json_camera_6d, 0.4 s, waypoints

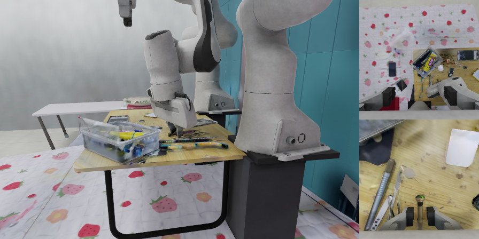R -11 37 648, 18 93 32, -53 -19 83, 21. L -107 -207 423, 0 97 24, -17 -24 96, 78. Camera 198, 0 -97 -23
{"right": {"position": [-0.011, 0.037, 0.648], "rotation": [-0.828, 0.317, -0.462, -0.532, -0.187, 0.826], "gripper": 0.021}, "left": {"position": [-0.107, -0.207, 0.423], "rotation": [-0.986, 0.042, -0.163, -0.169, -0.240, 0.956], "gripper": 0.078}}

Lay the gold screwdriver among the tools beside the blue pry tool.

{"right": {"position": [-0.011, 0.037, 0.648], "rotation": [-0.829, 0.315, -0.463, -0.532, -0.186, 0.826], "gripper": 0.002}, "left": {"position": [-0.107, -0.207, 0.423], "rotation": [-0.986, 0.042, -0.163, -0.169, -0.240, 0.956], "gripper": 0.078}}
